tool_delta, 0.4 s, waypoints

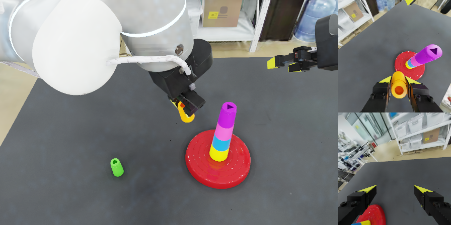R 289 403 513, -52 66 53, 85 40 34, 85. L 27 397 363, 23 96 18, 63 0 -77, 29. Camera 592, -2 75 66, 100 2 0

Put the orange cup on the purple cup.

L534564449499514502486
